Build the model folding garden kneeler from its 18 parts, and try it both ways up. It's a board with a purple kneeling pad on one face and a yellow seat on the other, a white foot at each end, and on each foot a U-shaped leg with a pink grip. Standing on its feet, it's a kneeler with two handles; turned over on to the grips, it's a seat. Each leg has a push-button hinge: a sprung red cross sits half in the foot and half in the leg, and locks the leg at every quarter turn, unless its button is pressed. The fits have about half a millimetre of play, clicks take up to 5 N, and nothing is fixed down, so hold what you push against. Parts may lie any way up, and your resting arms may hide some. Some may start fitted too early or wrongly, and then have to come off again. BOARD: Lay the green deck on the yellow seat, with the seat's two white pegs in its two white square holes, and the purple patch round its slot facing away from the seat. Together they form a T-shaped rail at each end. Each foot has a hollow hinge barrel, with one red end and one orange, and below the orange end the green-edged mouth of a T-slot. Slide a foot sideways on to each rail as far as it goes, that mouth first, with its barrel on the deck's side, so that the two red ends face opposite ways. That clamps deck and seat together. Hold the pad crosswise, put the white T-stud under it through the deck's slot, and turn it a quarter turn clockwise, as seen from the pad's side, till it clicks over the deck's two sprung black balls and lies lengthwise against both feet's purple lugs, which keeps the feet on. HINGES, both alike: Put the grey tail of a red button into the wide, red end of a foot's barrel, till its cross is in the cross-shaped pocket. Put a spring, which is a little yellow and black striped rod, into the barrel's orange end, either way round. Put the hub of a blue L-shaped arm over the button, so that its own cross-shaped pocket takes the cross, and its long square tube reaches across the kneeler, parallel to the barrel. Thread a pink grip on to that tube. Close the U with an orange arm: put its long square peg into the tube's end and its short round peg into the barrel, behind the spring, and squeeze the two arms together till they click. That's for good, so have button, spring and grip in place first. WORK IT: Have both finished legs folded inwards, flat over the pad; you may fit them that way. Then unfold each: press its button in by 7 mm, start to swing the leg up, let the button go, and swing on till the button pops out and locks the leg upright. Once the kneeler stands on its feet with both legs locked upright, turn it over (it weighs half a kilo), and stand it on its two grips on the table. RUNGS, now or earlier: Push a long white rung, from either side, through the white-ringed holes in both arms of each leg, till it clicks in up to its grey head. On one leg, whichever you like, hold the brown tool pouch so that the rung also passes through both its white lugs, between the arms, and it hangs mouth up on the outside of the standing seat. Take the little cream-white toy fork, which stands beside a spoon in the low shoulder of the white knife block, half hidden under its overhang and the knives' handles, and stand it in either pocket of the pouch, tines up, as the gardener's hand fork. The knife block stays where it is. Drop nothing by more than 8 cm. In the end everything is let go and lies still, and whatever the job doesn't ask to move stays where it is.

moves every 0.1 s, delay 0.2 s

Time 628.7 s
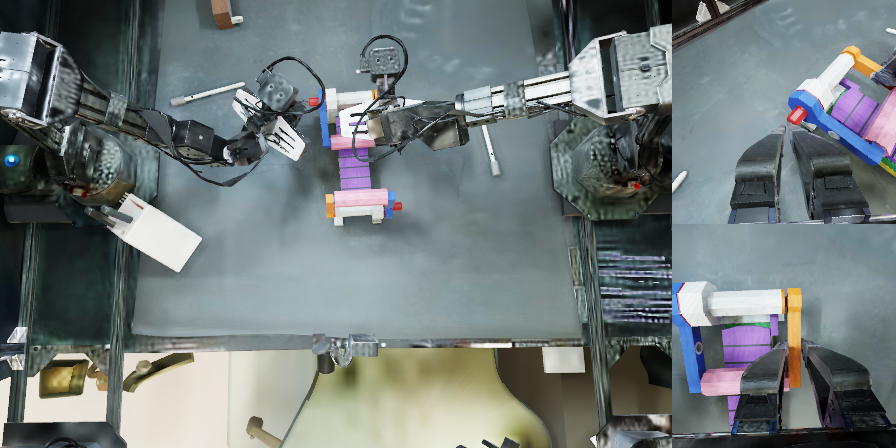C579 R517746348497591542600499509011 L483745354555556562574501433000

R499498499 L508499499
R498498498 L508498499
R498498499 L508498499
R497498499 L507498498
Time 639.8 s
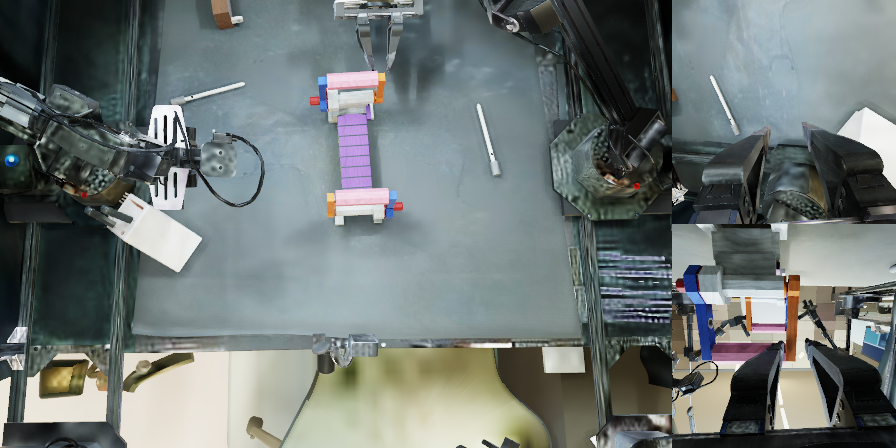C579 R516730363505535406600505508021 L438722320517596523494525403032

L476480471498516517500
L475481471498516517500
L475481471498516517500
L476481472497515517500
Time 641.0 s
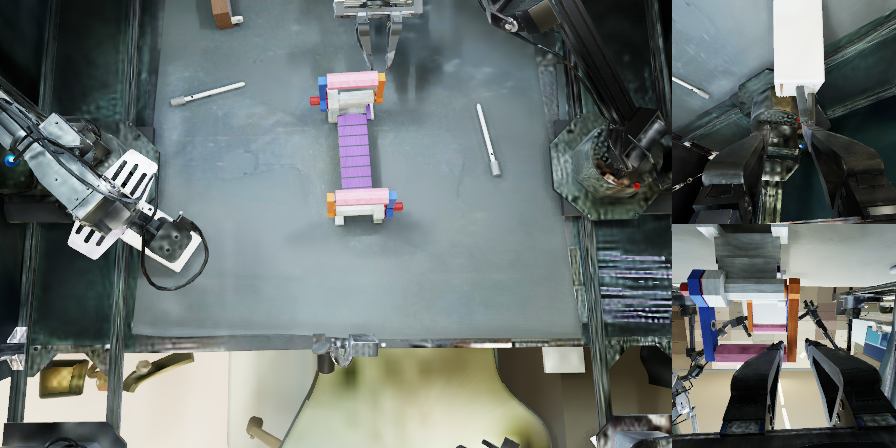C579 R516730363505535406600504507021 L416708300477596518447503415032

L495501491499504504500
L496501493499503503500
L498503495
L499506496
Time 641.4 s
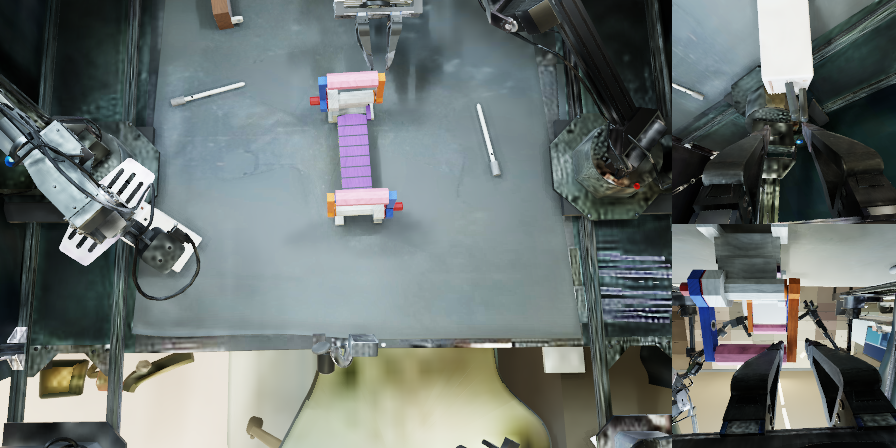C579 R516730363505535406600504507021 L413708298474595518443500418032

L499507497
L500507498
L500505498
L500503497
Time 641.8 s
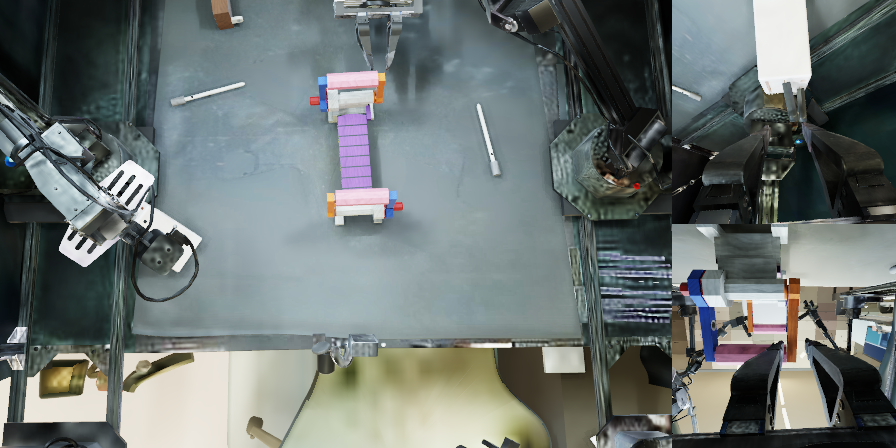C579 R516730363505535406600504507021 L412709298473595518443499418032

L501502497
L501501497
L501501497
L501501496
L501501497
L500501498
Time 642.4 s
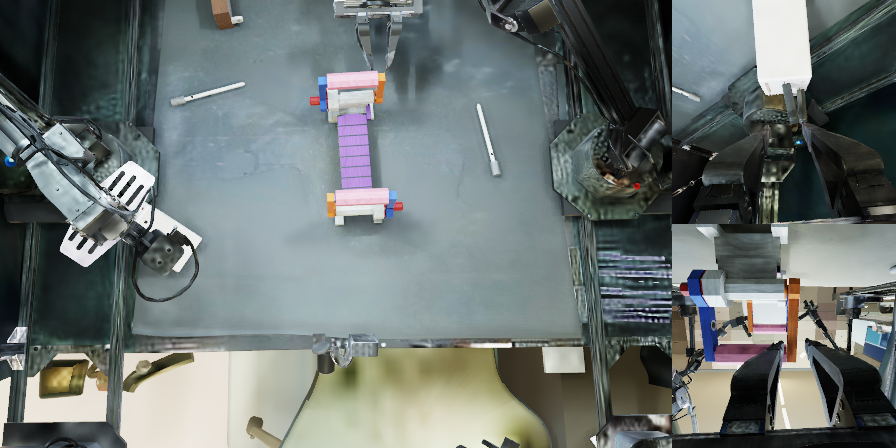C579 R516730363505535406600504507021 L412710298473595518443499418032

hold
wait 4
L500503500
L499505499
L499505500
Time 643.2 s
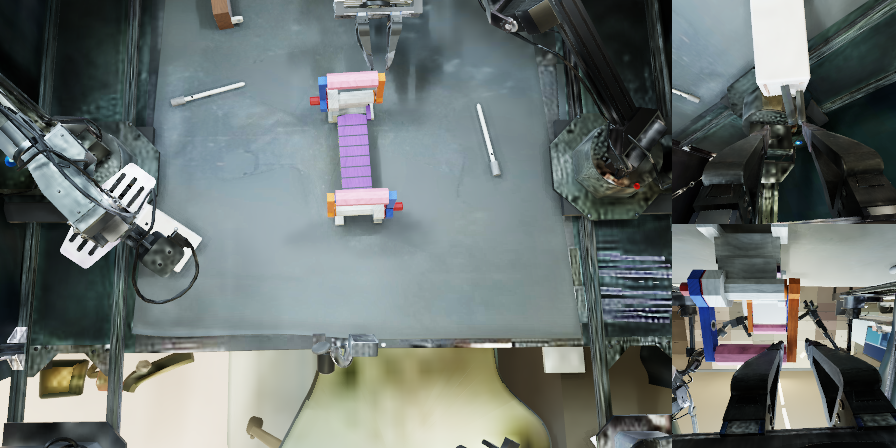C579 R516730363505535406600504507021 L412710297473595518442499418032

L497507501501499501500
L497508501
L497509501501498500500
L496510502501497500500
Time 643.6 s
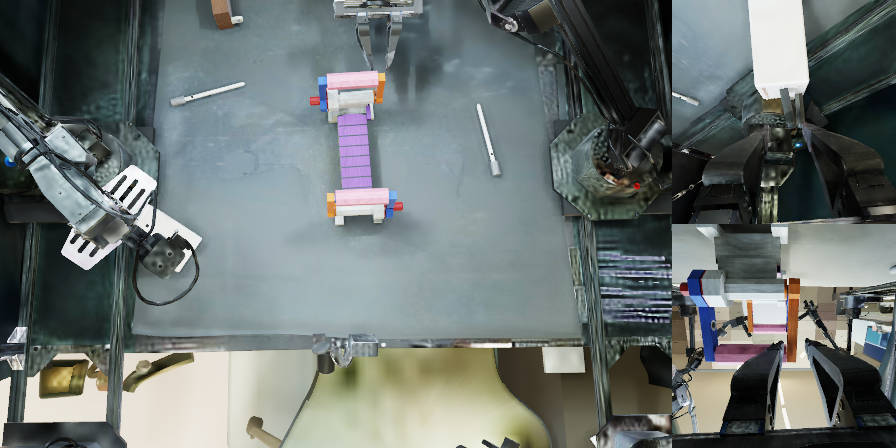C579 R516730363505535406600504507021 L412712297473595517442498418032

L496510501
L496509501
L496509501500498500500
L496509502
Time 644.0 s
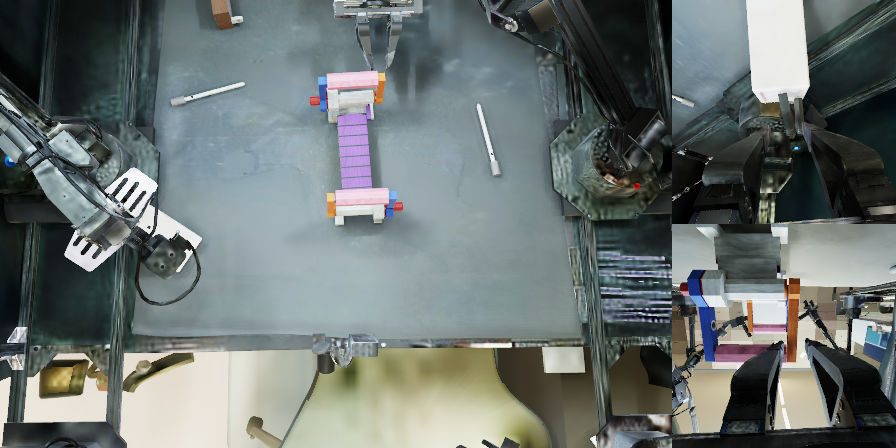C579 R516730363505535406600504507021 L412715297473595517443499418032

L496509502500497500500
L496508502
L496507502
L496508502
